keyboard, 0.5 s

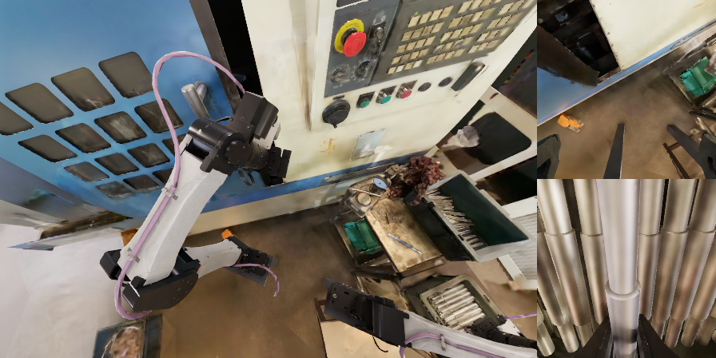R 556 877 -216, -10 99 -3, 38 1 -92, 13. L -73 418 259, 14 90 41, 95 0 -32, 90. Camera 894, -15 89 43, 99 17 0

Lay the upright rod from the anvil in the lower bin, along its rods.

R> d2 r1 s1 x13
